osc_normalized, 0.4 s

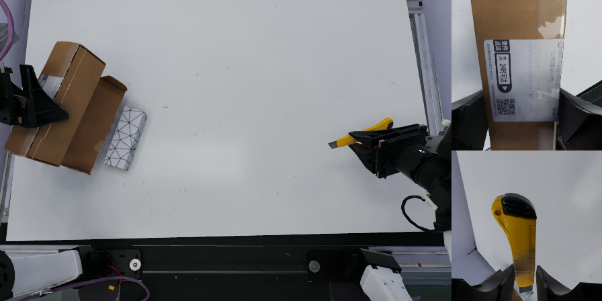R 280 -273 167, 62 19 -76, -73 -21 -65, 22. L 327 336 220, 42 -46 -78, -29 -88 37, 70. Camera 144 0 749, 19 0 -98, 0 -100 0

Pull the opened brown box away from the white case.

[0.003, -0.001, 0.002, -0.001, -0.004, 0.001, 0.64, -0.007, -0.020, 0.079, 0.081, -0.031, -0.003, -0.23]
